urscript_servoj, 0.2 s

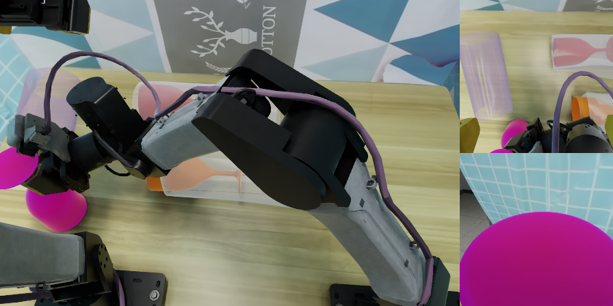R joints 65 132 84 32 -46 -11, 142 352 130, -37 91 -19, 93 38 0, 9. L joints 14 77 98 -84 5 11, 269 279 318, 47 2 -88, 2 -100 -1, 94. Camera -84 -5 568, 55 7 -83, 7 -100 -4
servoj([1.1276, 2.3123, 1.4732, 0.5565, -0.8107, -0.1995]) # right
rq_move(232) # right
servoj([0.2409, 1.3367, 1.7041, -1.4620, 0.0912, 0.2004]) # left
rq_move(0) # left

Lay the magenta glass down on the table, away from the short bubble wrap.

servoj([1.1283, 2.3028, 1.4728, 0.5345, -0.8044, -0.1960]) # right
rq_move(255) # right
